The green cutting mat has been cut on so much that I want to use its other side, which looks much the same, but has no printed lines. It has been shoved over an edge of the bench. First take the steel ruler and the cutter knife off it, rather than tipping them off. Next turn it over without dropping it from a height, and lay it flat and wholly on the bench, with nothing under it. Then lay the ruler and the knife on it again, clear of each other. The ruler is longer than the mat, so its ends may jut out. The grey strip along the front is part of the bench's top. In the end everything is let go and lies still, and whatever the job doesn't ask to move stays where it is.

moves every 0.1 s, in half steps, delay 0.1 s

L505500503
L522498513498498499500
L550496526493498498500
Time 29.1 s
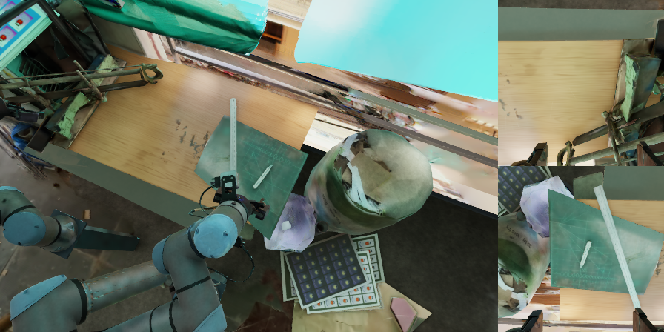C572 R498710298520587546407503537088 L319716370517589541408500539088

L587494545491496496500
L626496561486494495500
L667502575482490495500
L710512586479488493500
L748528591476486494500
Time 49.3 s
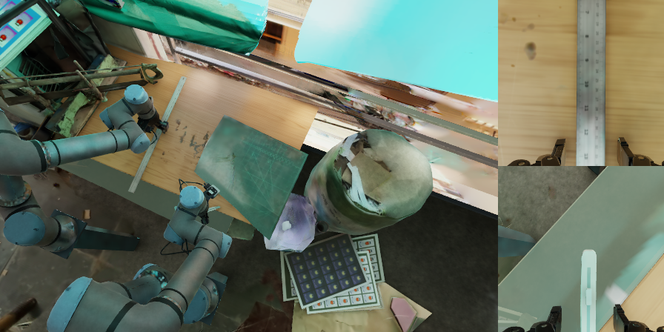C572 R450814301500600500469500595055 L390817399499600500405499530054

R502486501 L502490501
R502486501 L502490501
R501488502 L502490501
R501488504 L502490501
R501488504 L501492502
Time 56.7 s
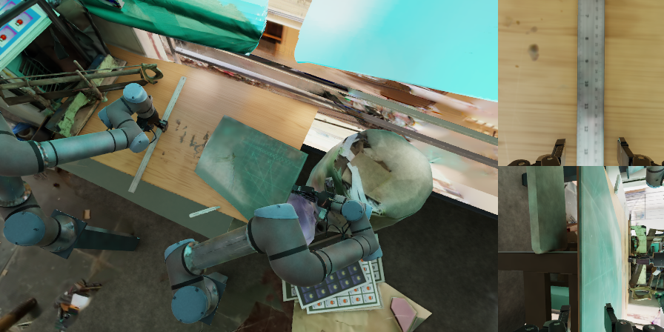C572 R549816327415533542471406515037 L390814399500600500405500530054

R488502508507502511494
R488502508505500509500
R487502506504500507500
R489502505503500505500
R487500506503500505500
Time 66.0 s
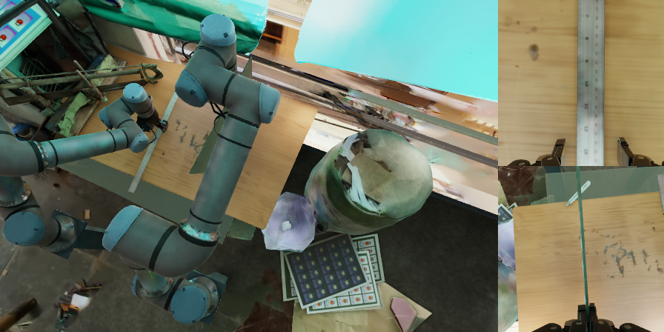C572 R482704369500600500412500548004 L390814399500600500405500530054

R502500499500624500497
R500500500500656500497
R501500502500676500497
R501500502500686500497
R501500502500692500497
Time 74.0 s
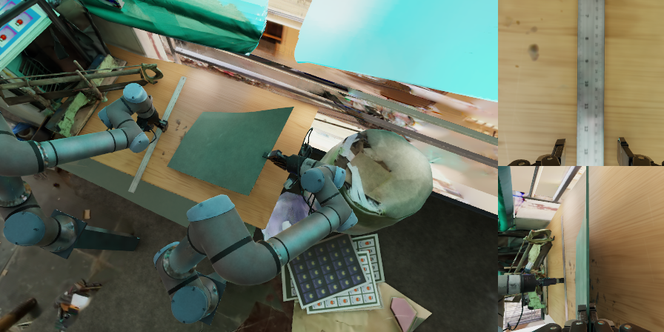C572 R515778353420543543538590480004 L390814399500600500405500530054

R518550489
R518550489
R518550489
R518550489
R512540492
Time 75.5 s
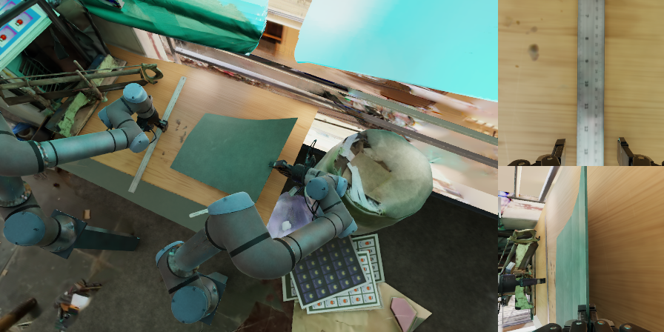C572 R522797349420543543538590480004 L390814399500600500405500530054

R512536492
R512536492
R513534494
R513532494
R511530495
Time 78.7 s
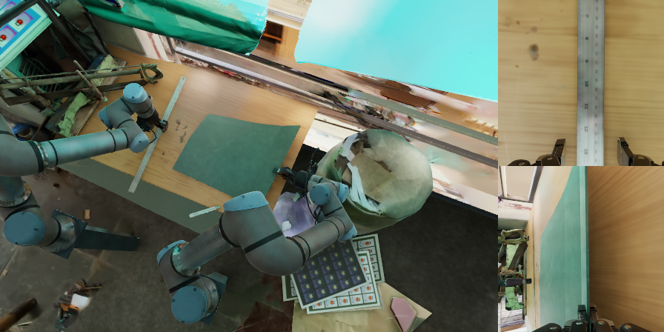C572 R527810347420543543538590480004 L390814399500600500405500530054

hold
hold
hold
hold
R498498501502502501514
R499498502502502501510
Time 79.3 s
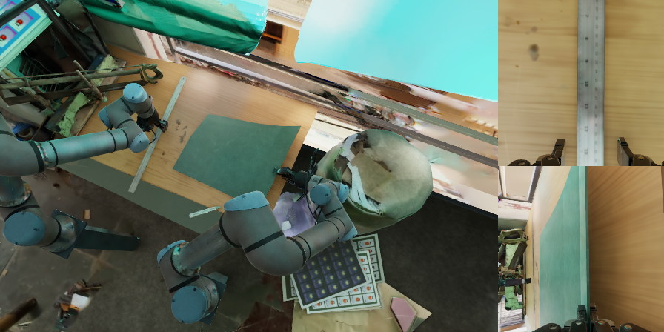C572 R527810346420543542538590480004 L390814399500600500405500530054

R499498502502502501510
R499498502501500502510
R510498497
R520498490
R531498485
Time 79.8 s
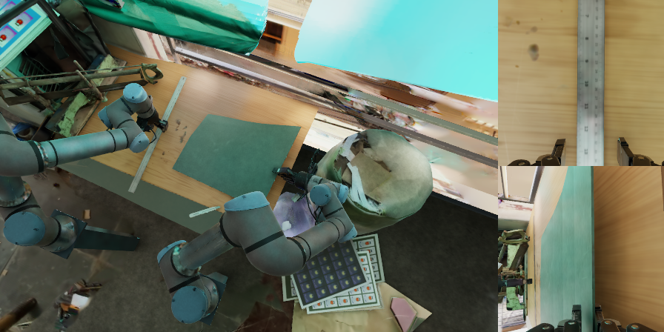C572 R527810346420542543537591480014 L390814399500600500405500530054

R538498479
R538498479
R536498480
R534500480
R533500483
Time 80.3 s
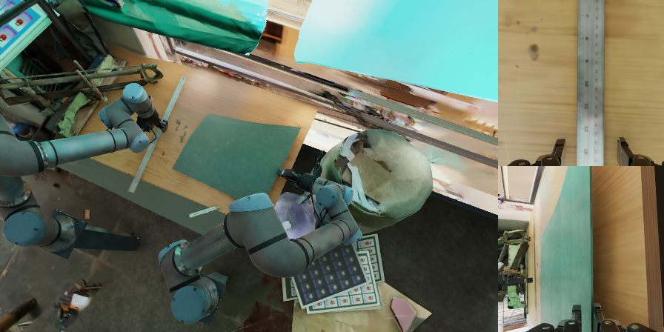C572 R533810344420542543537591480014 L390814399500600500405500530054

R529500484
R525500487
R520496490491500484509
R514492492483500469509
R511488495478500456519
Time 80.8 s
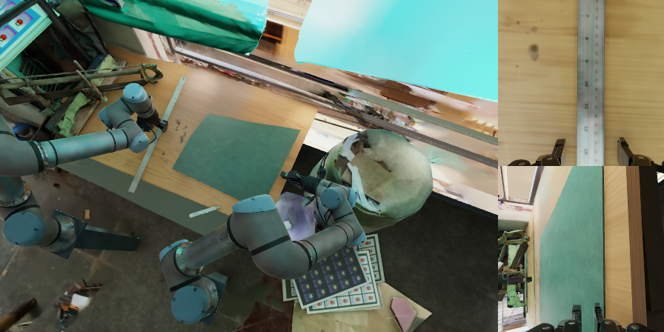C572 R536810341421544542539590479014 L390814399500600500405500530054

R507482496473500447519
R508482498470500442520
R508480498469500440519
R510480497467500439520
R510478497467500439519
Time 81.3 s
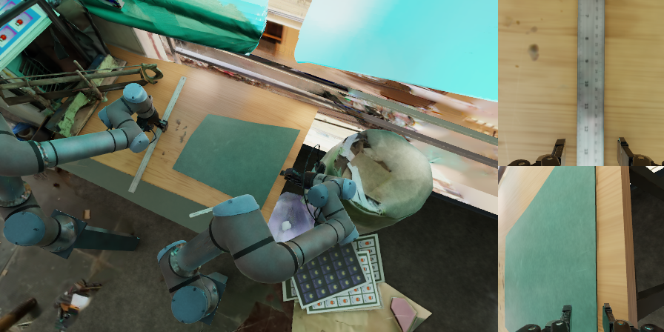C572 R537808341437570533562571467041 L390814399500600500405500530054

R510478497467500439521
R510478497469502438519
R508482500477502452511
R506486500485502467509
R504490501490500480500
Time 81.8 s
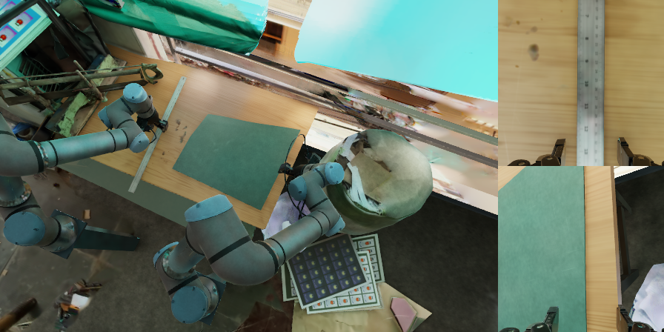C572 R538806340460589521578545458062 L390814399500600500405500530054

R502492501495500489500
R502494501498500494500
R501496502
hold
hold
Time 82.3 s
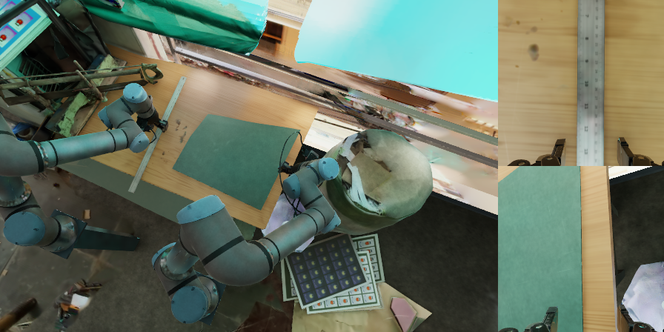C572 R539805340465592519581540457062 L390814399500600500405500530054

hold
hold
R494500500
R477500500496504501500
R452502498492508500500
R420500497485514498500
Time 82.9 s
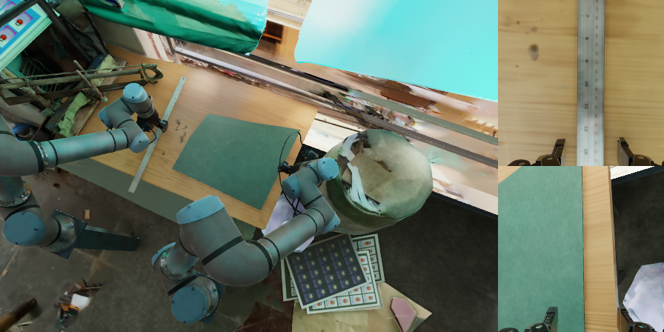C572 R537805340464591519580541456062 L390814399500600500405500530054

R387502495480518495500
R356502489475524492500
R331504479473530491500
R309506469470534487500
R295508456469538486500
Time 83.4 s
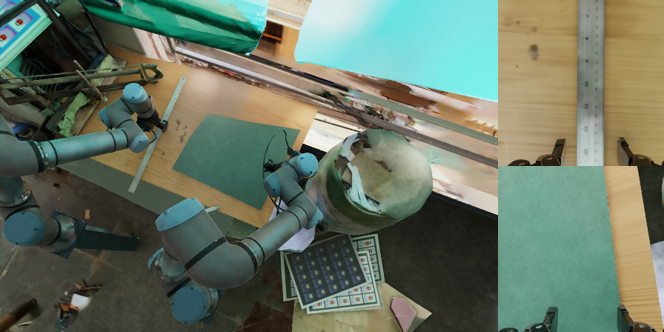C572 R517805339469594512575532443061 L390814399500600500405500530054

R287512439470542481500
R283514426471546479500
R285518411473548476500
R294520398477550475500
R306522389481550474500
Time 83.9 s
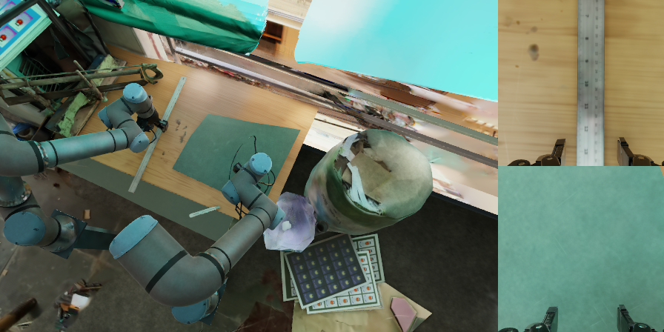C572 R485807329480598503562515423061 L390814399500600500405500530054

R323524382485548475500
R341526379489546476500
R361526382494542477500
R383524389496538478500
R405522399499534480500
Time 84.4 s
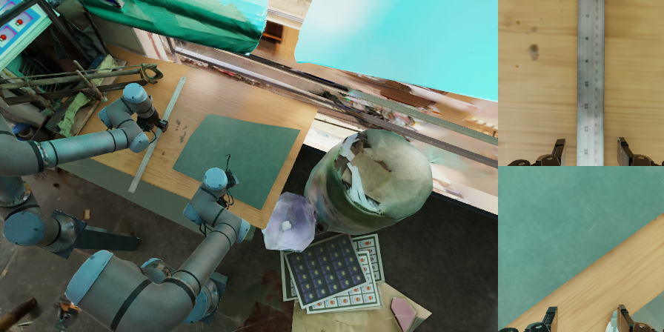C572 R460810312493600500543503410061 L390814399500600500405500530054

R426518416500528484500
R448514439501520487500
R469508461500514492500
R484506477501508496500
R492502488
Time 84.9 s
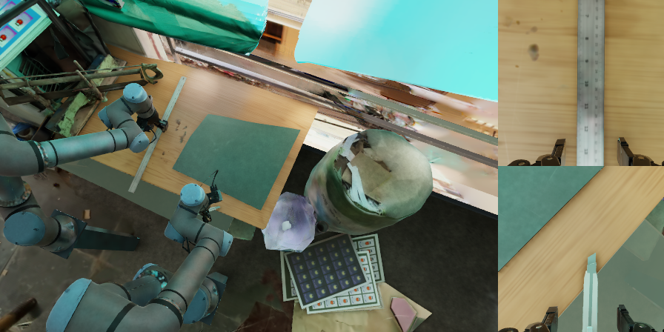C572 R451812302500600500532500405061 L390814399500600500405500530054

R497502495
hold
hold
hold
hold
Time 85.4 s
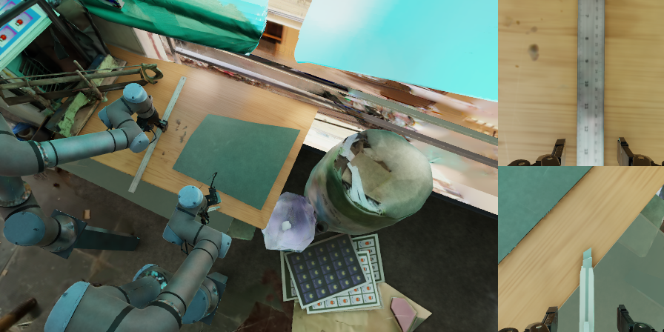C572 R450813301500600500531500405061 L390814399500600500405500530054

hold
R500502500498500501490 L500502500
R500504500498500501490 L500504500
R500508500498500501490 L500506500
R500508500 L500508500
R501508502 L500510500
R501508502 L500510500
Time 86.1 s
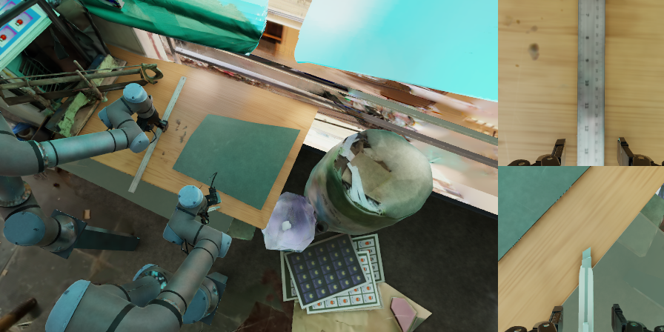C572 R450814301500600500531500405051 L390815399500600500405500530054

R501506502 L500508500
R500508500500500500491 L500508500
R500508500500500500491 L499508498
R500508500500500500491 L499510498
R500508500 L499510498
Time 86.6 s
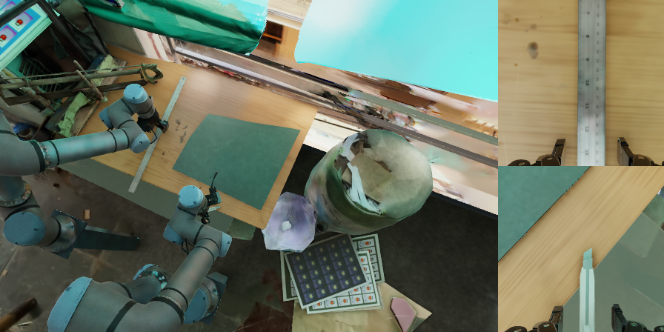C572 R450814301500600500531500405048 L390816399500600500405500530054

R500508500 L500510500
R500510500 L500508500
R500510500 L500508500
R500508500 L500506500
R500506500 L499504498
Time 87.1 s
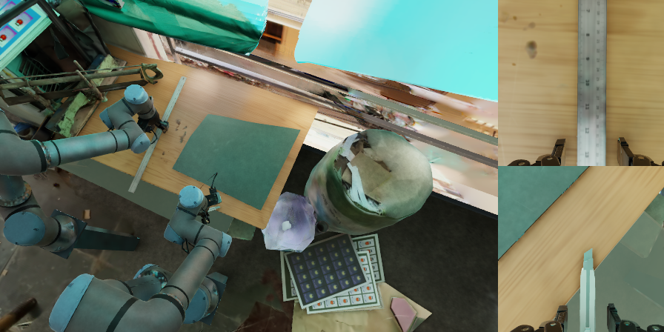C572 R451816301500600500531500405042 L390817399500600500405500530054

R500502500
R500502500
R499500498
R498500499
R500500500
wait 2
R500500500500500500460 L501500502500500500460
R500498500500500500460 L501500502500500500460
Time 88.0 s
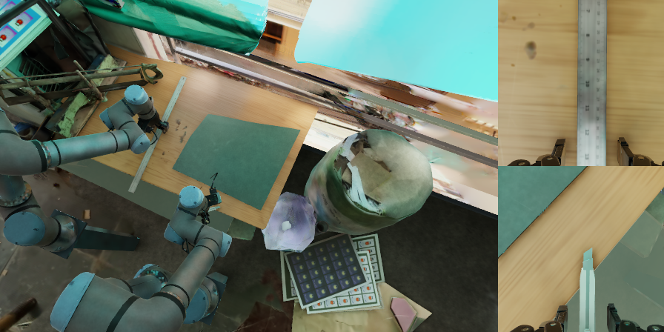C572 R450816301500600500531500405042 L390817399500600500405500530054

R500498500500500500460 L501500502500500500460
hold
R500498500500500500471 L501500502500500500460
R501498502502500499485 L500500500500500500470
R501500502502500499485 L498500501500500500470
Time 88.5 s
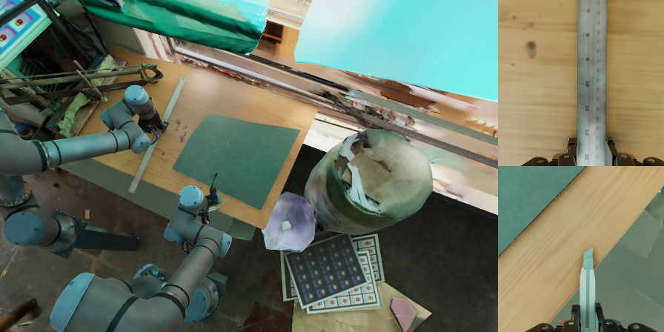C572 R450816301500600499531499405016 L390817399500600500405500530030

R501500502502500499485 L498500501500500500470
R500488500 L498488501
R499478498 L498476501
R499466498 L500464500
R500458500 L500452500
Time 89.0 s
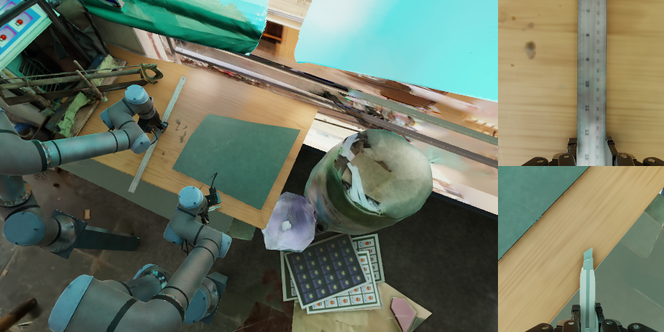C572 R450814301500600500531500405016 L390816399499600500405499530030

R500462500 L502456501
R500472500 L500466500
R500482500 L500478500
R500490500 L500486500
R500496500 L502490501
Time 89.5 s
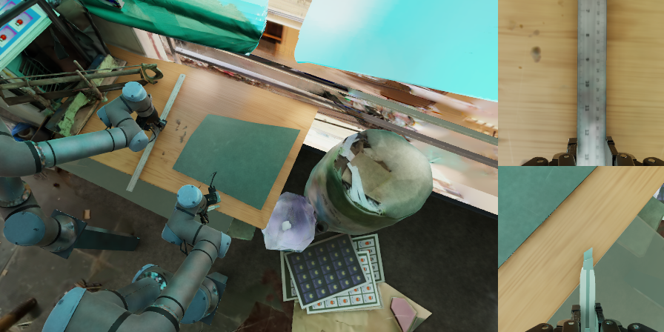C572 R450810301500600500531500405016 L390812399499600500405499530030

L502492501
L502494501
hold
hold
hold
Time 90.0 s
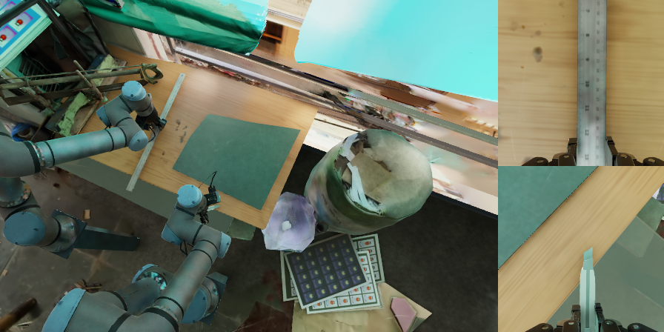C572 R450810301500600500531500405016 L390811399500600500405500530030

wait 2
R510498514
R540494547
R582490596
R634490644
R679496680
R654500649
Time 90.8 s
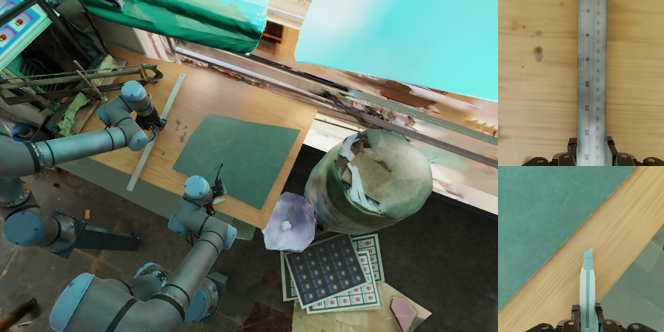C572 R461808314500600500531500405016 L390811399500600500405500530030

R676512653
R684524645
R686532636
R658532611
R613526575
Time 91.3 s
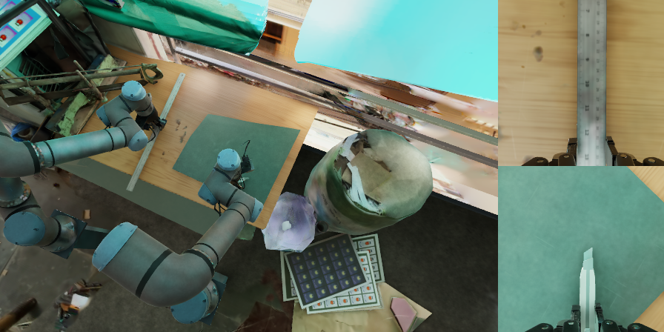C572 R488810337500600500531500405016 L390811399500600500405500530030

R570518543
R537510521
R517506510
R507502502
hold
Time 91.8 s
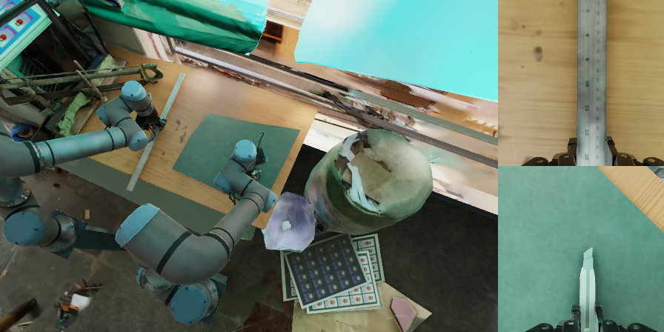C572 R497813342500600500531500405016 L390811399500600500405500530030

R495500497
R493498496
R493498496
R493498496
R495496497
R496498499
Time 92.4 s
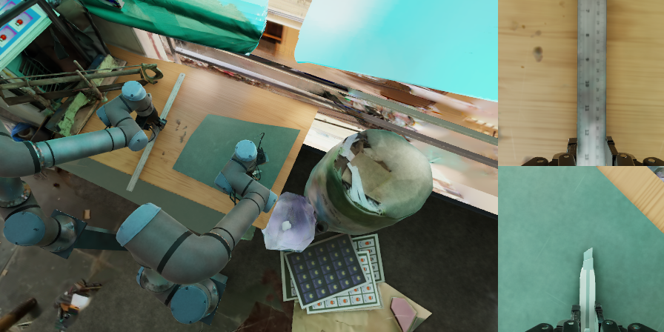C572 R497813342500600500531500405016 L390811399500600500405500530030

hold
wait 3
L528500497
L602502487
L702504464
L798508430
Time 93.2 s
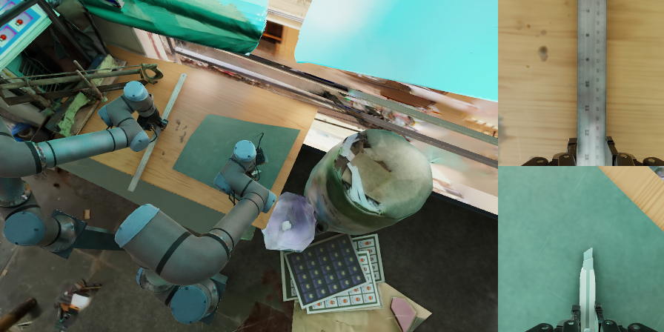C572 R496813342500600500531500405016 L397811398499600500405500530030

L760508434
L695506445
L711510420
L723514398
L688512412
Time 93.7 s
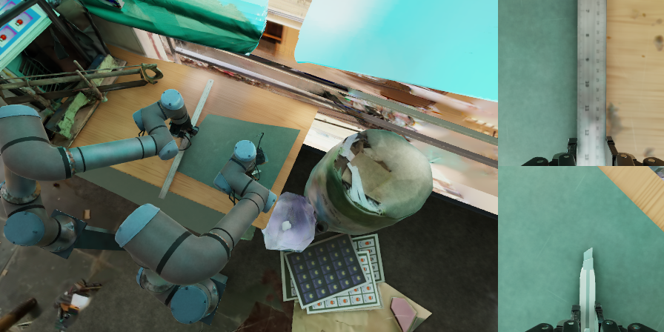C572 R496813342500600500531500405016 L433812389499600500405499530030

L662512417
L605508443
L565504464
L536502480
L518500491
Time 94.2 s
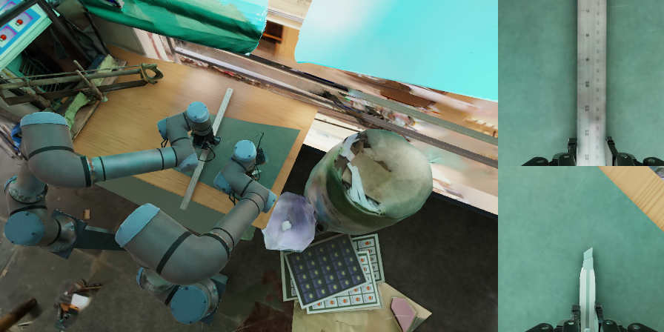C572 R496813342500600500531500405016 L451814379499600500405499530030

L509500495
L504500499
hold
hold
R500502500 L500502500
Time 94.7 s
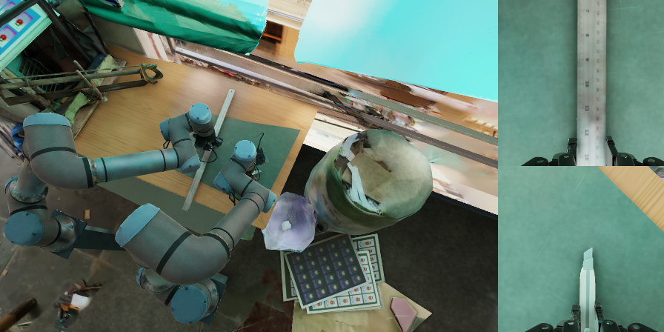C572 R496813342500600500531500405016 L453814378499600500405500530030

R500504500 L500504500
R500506500 L498506501
R500508500 L500508500
R500508500 L498508501
R500510500 L498510501
R500510500 L498510501
R500510500 L498510501
R500510500 L498510501
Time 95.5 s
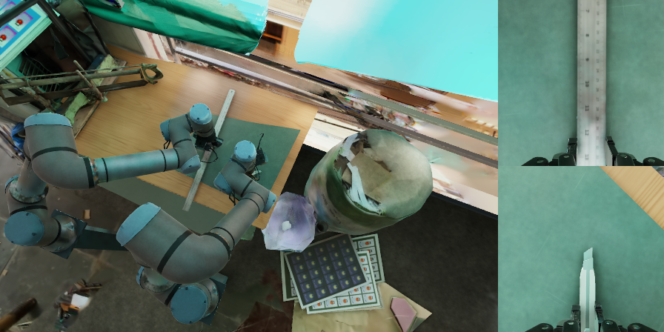C572 R496814342500600500531500405016 L453815378500600500405500530030

R500510500 L498510501
R500508500 L498508501
R500506500 L498506501
R500504500 L498504501
L498504499
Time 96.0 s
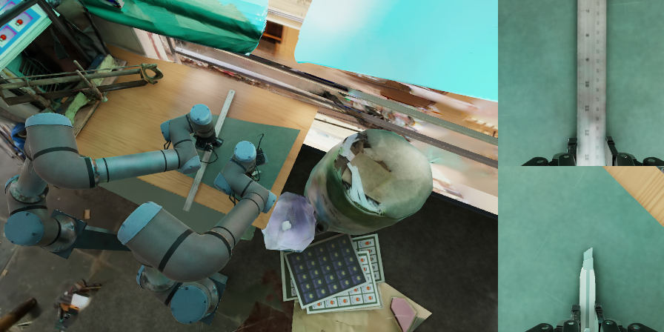C572 R496815342500600500531500405016 L453816378500600500405500530030

hold
R500502500500500500539 L498502501500500500524
R500500500500500500539 L498500501500500500524
R500500500500500500539 L500498500500500500524
R500500500500500500539 L500498500500500500524
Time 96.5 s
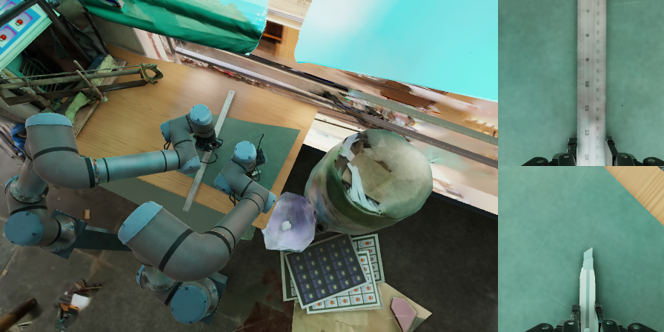C572 R496815342500600500531500405025 L453816378500600500405500530037

R500488500500500500529 L500486500500500500517
R500476500500500500515 L500474500
R500464500 L500462500
R502452501 L502450501
R503446503 L502446501
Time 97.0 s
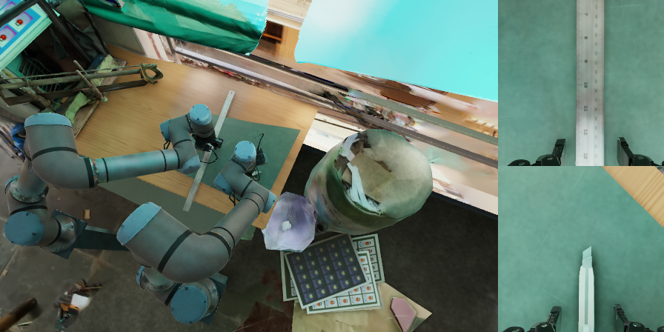C572 R496813342500600500531500405054 L453814378499600500405499530054

R503448503 L502448501
R501448502 L502446501
R501448502 L502446501
R501446502 L502444501
R501446502 L502444501
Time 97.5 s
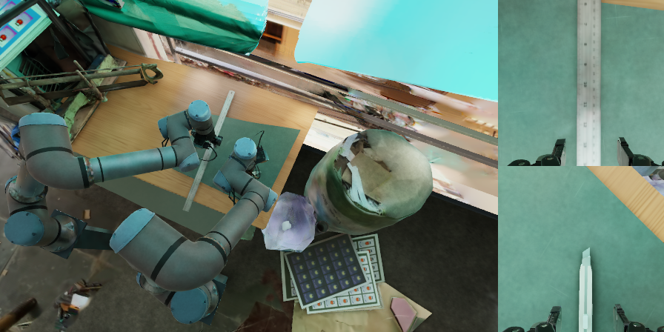C572 R496806342500600500531500405055 L453807378499600500405499530054

R501444502 L502442501
R501446502 L502444501
R501458502 L502456501
R501470502 L502468501
R501482502 L501480502
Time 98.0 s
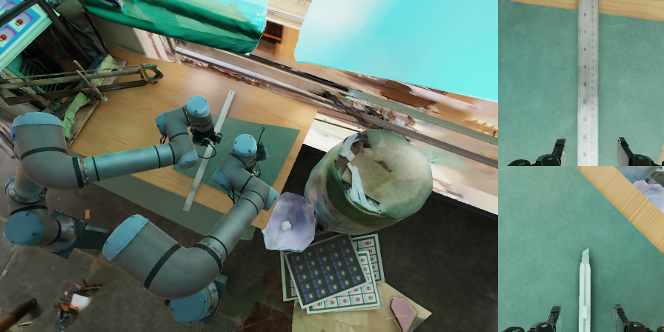C572 R496799342500600500531500405055 L453800378499600500405499530054

R501488502 L500486500
R501492502 L500492500
R501496502 L500496500
hold
hold
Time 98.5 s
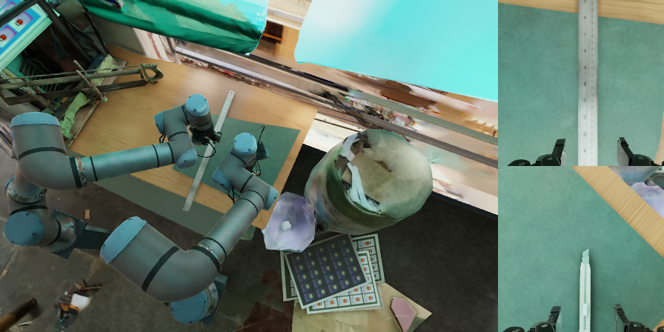C572 R496797342500600500531500405055 L453798378500600500405500530054

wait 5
R499504498
R499504498
hold
hold
hold
hold
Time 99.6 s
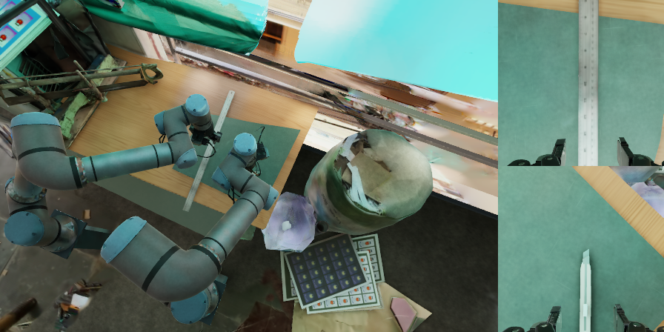C572 R496798342500600500531500405055 L453799378500600500405500530054

hold
hold
hold
hold
hold
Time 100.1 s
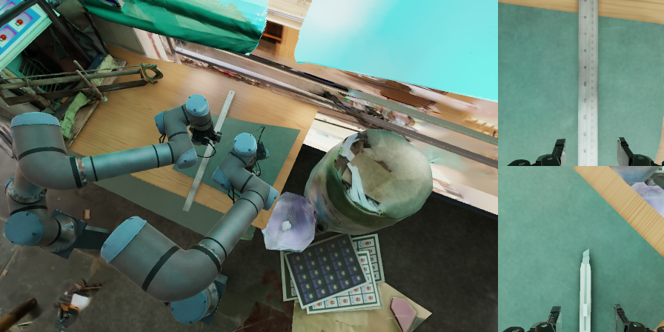C572 R496798342500600500531500405055 L453799378499600500405500530054

hold
hold
hold
hold
hold
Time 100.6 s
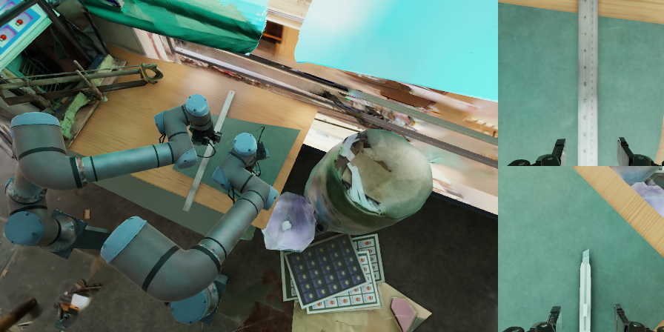C572 R496798342500600500531500405055 L453799378499600500405500530054

done
